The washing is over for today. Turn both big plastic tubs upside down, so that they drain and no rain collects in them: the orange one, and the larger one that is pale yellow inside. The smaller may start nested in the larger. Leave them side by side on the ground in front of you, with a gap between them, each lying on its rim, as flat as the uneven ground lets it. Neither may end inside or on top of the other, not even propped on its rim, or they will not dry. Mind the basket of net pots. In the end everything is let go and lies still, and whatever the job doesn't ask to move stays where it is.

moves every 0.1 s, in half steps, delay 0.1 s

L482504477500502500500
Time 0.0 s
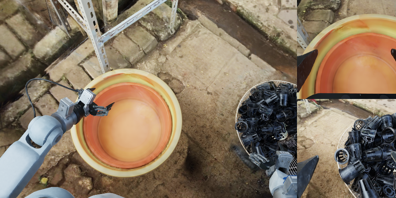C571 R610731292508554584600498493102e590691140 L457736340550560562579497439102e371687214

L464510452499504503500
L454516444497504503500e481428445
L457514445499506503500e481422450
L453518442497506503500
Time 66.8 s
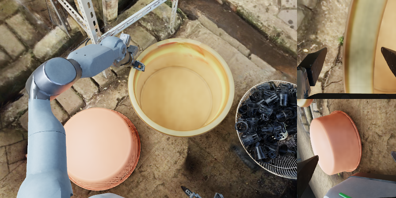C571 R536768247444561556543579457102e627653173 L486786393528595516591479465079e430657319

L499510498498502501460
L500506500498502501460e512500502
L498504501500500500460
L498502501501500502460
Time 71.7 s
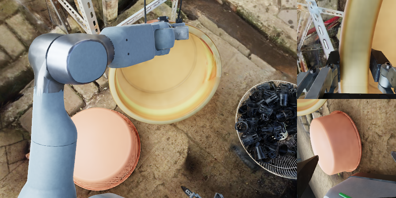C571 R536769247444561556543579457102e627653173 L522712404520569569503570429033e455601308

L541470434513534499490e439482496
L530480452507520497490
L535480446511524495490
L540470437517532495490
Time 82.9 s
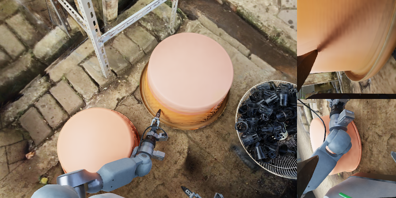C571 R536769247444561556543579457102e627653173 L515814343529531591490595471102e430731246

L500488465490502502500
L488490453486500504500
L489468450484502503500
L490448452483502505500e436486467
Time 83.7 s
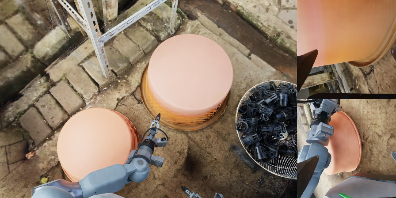C571 R536769247444561556543579457102e627653173 L512795331531546583482589458102e410725238

L487402495492516501500
L483406492488520503500
L482406494489524505500e426452521
L487410495487528506500e438454512
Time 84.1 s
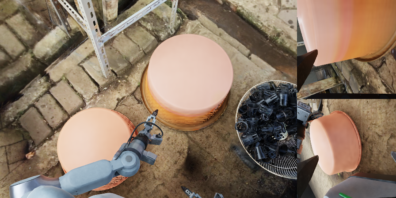C571 R536769247444561556543579457102e627653173 L509777329541553574473585454102e395717242

L477424497486526508500
L476430499488526507500
L487456501494514502500
L496482506e496496495
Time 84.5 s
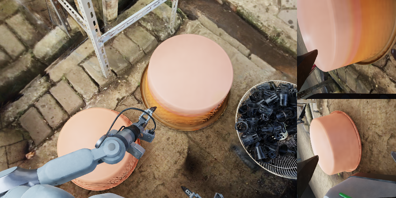C571 R536769247444561556543579457102e627653173 L505764329549561563461579453102e385709246

L500504496e504506489
L497506497
L496504500
L496504500
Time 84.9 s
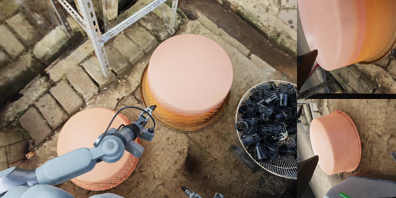C571 R536769247444561556543579457102e627653173 L505764329549561562462579453102e385708246

L497504499
L497506497
L497506497
L497504499
L497504499
L497504499
L497504499
L497504499
L497504499
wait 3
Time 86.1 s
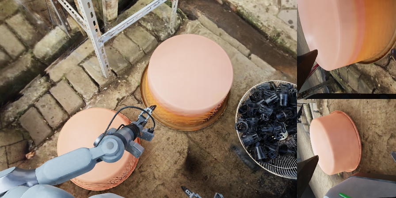C571 R536769247444561556543579457102e627653173 L505764329549561562462579453102e385708246

hold
hold
hold
hold
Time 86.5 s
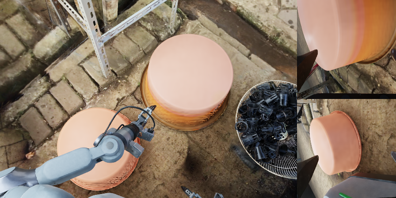C571 R536769247444561556543579457102e627653173 L505764329549561562461579452102e385708246

hold
hold
hold
hold
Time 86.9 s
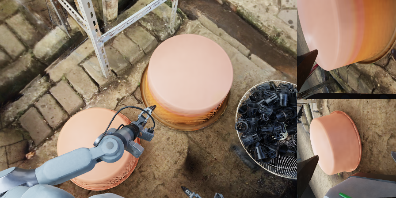C571 R536769247444561556543579457102e627653173 L505764329549561562461579452102e385708246

done
